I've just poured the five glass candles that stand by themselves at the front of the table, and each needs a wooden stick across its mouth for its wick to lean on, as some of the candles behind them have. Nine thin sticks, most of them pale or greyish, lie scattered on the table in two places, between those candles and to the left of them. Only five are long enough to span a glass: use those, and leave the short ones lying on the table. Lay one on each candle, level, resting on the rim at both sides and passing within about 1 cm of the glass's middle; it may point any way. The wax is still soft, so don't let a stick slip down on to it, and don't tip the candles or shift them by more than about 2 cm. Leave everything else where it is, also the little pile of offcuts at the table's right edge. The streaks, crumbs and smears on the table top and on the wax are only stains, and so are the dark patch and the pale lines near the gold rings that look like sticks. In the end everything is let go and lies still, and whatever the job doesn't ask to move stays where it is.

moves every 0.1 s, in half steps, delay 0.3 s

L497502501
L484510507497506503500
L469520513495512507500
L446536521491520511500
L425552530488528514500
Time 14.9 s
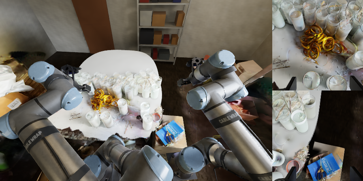C547 R578631381496589545600499510088 L412629366495588547600500510088

L405570536482536517500
L387590542479544519500
L373608545476552522500
L362626547473558523500
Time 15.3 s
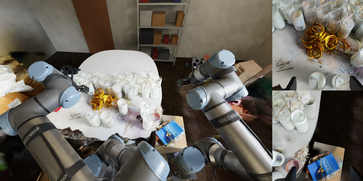C547 R578631381496589545600499510088 L407632369495589545600505502088

L356644544470564525500
L351660540471570523500
L352674534469574522500
L356686529468578519500
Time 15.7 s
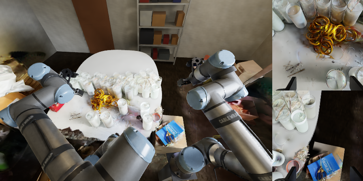C547 R578631381496589545600499510088 L394642373495592538598512485088

L362696521467580517500
L372704512468580515500
L384706504469580511500
L396704496471578507500
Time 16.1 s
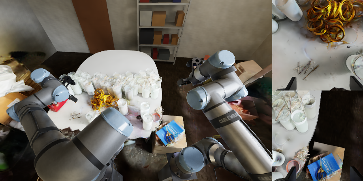C547 R578631381496589545600500510088 L374664379496596526586517451088

L407700490472576506500
L420690484475572503500
L434676481476566501500
L446658480478558500500
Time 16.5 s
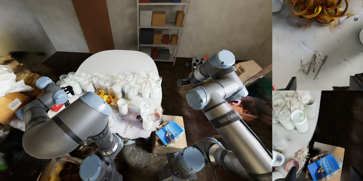C547 R578631381496589545600500510088 L360688380497599515564513424088

L459634479483550499500
L469608481486540498500
L478580485490528498500
L487552490494518500500
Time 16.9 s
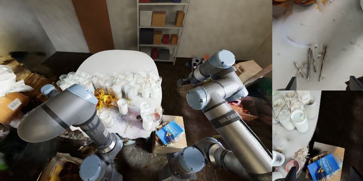C547 R578631381496589545600500510088 L351710378499600505540505408088

L492530492496510498500
L495516496
L497508497
L498504499
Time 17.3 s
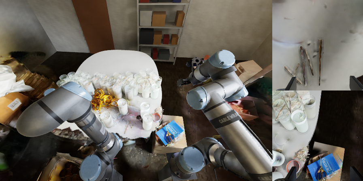C547 R578631381496589545600500510088 L348720376500600501527501404088

hold
hold
hold
hold
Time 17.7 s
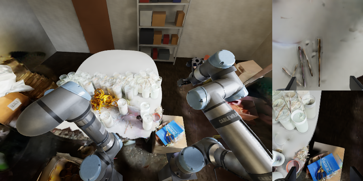C547 R578631381496589545600500510088 L348721376500600500525500403088

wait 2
L506510502500500500460
L511518505500500500460
L517524507500500500460
L521528507
L521528507500500500460
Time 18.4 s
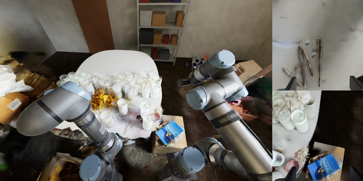C547 R578631381496589545600500510088 L348722376500600500525500403088

L518528508500500500460
L517526507500500500470
L517524507500500500470
L515522506500500500481
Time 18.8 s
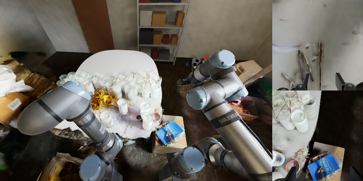C547 R578631381496589545600500510088 L350725377500600500525500403048

L514520504
L514518504
L512516503
L512514503
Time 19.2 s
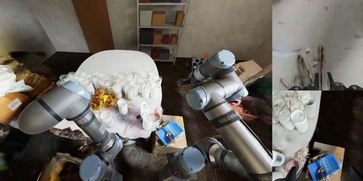C547 R578631381496589545600500510088 L351727378500600500525500403018

L509512504
L509512504
L507510503
L508510501
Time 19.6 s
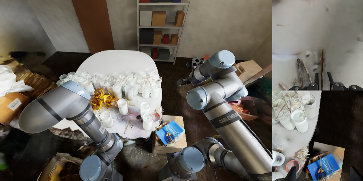C547 R578631381496589545600500510088 L352729378500600500525500403018

L508508501
L508508501
L508508501
L506508500
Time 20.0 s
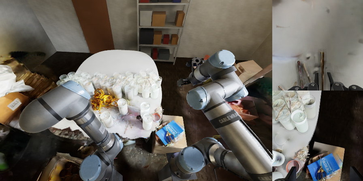C547 R578631381496589545600500510088 L353730378500600500525500403018

L506510500
L506510500
L506510500
L508508501
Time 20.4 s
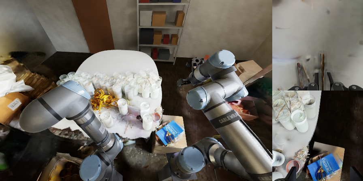C547 R578631381496589545600500510088 L354731379500600500525500403018

L508508501
L506508500
L506506500
L504504500
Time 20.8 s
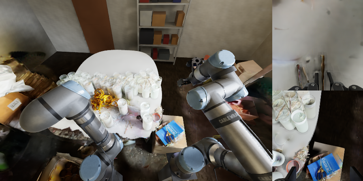C547 R578631381496589545600500510088 L354732379500600500525500403018

L504502500
hold
hold
hold
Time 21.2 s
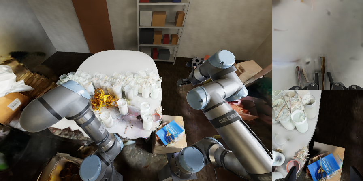C547 R578631381496589545600500510088 L355733379500600500525500403018

hold
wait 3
L497500501500500500483
L497500501500500500483
L497498501500500500483
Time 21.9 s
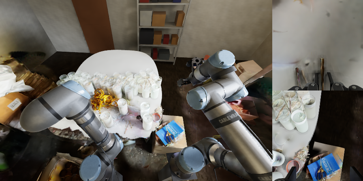C547 R578631381496589545600500510088 L355733379500600500525500403018

hold
L498498499500500500495
hold
L500488500
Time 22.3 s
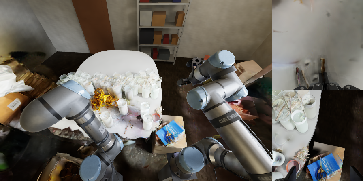C547 R578631381496589545600500510088 L355733379500600500525500403005

L500476500
L500464500
L500462500
L500470500
L500480500
L500488500
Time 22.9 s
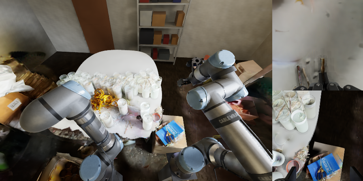C547 R578631381496589545600500510088 L355731379501600500525499403005

L500494500
hold
hold
hold
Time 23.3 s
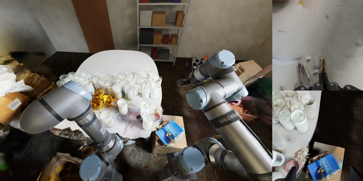C547 R578631381496589545600500510088 L355728379501600500525499403005

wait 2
L511482500
L536434497500506500496
L575368492499514502496
L617310479499520502496
L650276462499524502496
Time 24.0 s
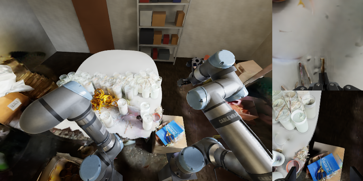C547 R578631381496589545600500510088 L355726379500600500525500403005

L626320463500520500496
L627334455500520500496
L604374457500516500496
L577412467500512500496
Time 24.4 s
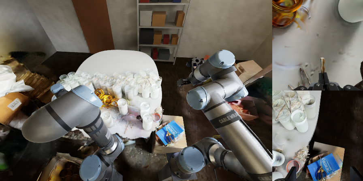C547 R578631381496589545600500510088 L364710378500600500520500402005

L550446478500506500496
L529472488
L514488493
L508496497
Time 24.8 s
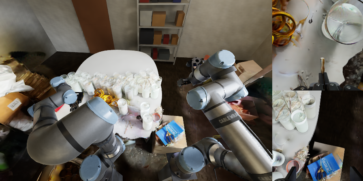C547 R578631381496589545600500510088 L379690373499600500512500401005

L505498498
hold
hold
hold
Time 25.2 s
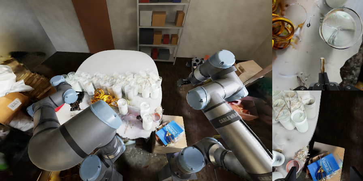C547 R578631381496589545600500510088 L381687371499600500511500401005

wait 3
L558504491500506500496
L662514463500516500496
L711522445500520500496
L686520449500518500496
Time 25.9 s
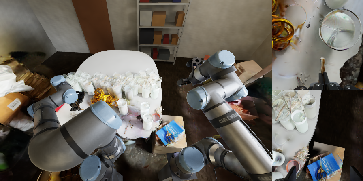C547 R578631381496589545600500510088 L382687371499600500511500401005

L632516459500514500496
L573510474500508500496
L536504487
L516502493
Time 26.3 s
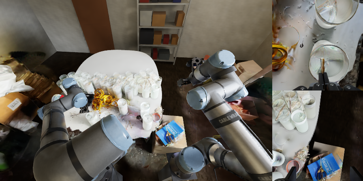C547 R578631381496589545600500510088 L399689367499600500505500400005

L507500499
L503500499
hold
hold
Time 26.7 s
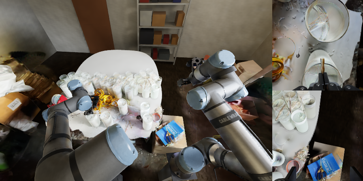C547 R578631381496589545600500510088 L408690364499600500502500400005

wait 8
L500502500
L500504500
L500508500
L500508500
L501510498
L501510498
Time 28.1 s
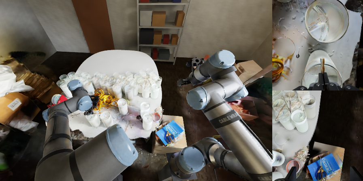C547 R578631381496589545600500510088 L408690364499600500502500400005

L501510498
L501512498
L501510498
L501510498
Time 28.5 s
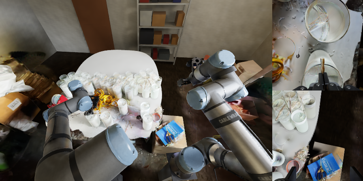C547 R578631381496589545600500510088 L408691364499600500501500400005

L501510498
L501510498
L501510498
L501510498
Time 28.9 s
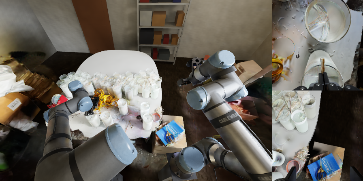C547 R578631381496589545600500510088 L408692364499600500501500400005

L501508498
L501506498
L501504498
hold
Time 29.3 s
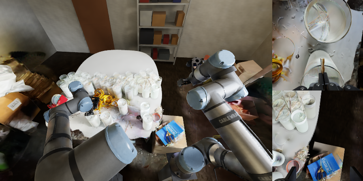C547 R578631381496589545600500510088 L408693364499600500501500400005

hold
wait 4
L500498500500500500514
L500498500500500500513
L500498500500500500513
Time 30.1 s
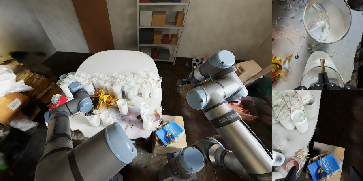C547 R578631381496589545600500510088 L408694364499600500501500400005

L500498500500500500513
L500486500
L500476500
L492466503
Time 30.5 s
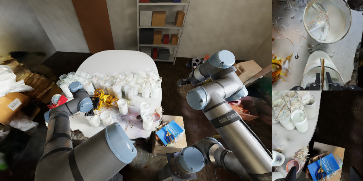C547 R578631381496589545600500510088 L408694364499600500501500400014

L484462507
L477462508
L473462508
L475470507
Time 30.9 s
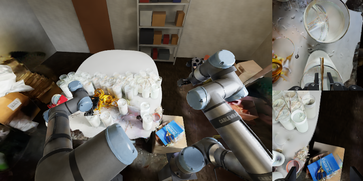C547 R578631381496589545600500510088 L408691364500600500502500400018

L474470506
L473470508
L470468509
L468466509
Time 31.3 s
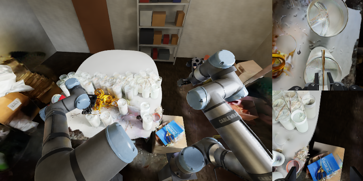C547 R578631381496589545600500510088 L405687365499600500502500400018

L473470508
L481478505
L490486504
L495494502
